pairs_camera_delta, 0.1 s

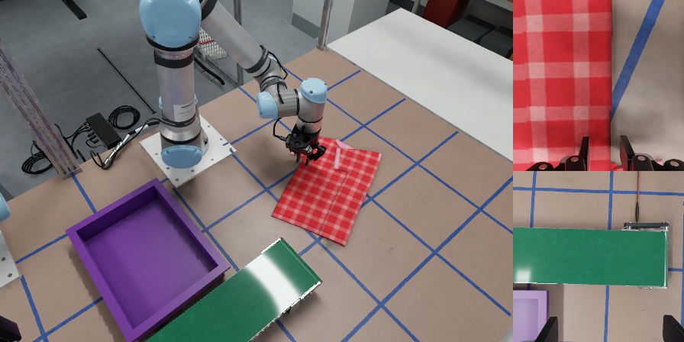R -384 296 501, 8 70 71, -76 50 -41, 88. L 159 -37 1217, 0 61 79, -88 -37 29, 30. Camera 956, 0 -62 -79

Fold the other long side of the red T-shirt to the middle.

R: position x=+0 y=+0 z=+0 | L: position x=-1 y=+2 z=+2 rotation rx=+0.0 ry=-0.1 rz=+0.0 grip=-30
